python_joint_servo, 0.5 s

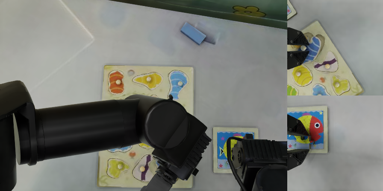R joints -10 -35 64 -95 -138 -46 -53, 231 -198 28, 0 0 -100, -99 -12 0, 28. L joints -37 8 -86 -69 -75 -43 -61, 209 -42 57, -1 1 -100, 46 89 0, 11. Camera 157 15 1035, 20 3 -98, 13 -99 0
right.servo_j([-0.169, -0.618, 1.119, -1.660, -2.404, -0.803, -0.921])
right.gripper.move(0.028)
left.servo_j([-0.647, 0.135, -1.501, -1.201, -1.302, -0.753, -1.066])
left.gripper.move(0.011)

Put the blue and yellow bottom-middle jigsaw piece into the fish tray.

right.servo_j([-0.169, -0.618, 1.117, -1.657, -2.407, -0.800, -0.919])
right.gripper.move(0.026)
left.servo_j([-0.630, 0.098, -1.520, -1.144, -1.335, -0.730, -1.032])
left.gripper.move(0.009)
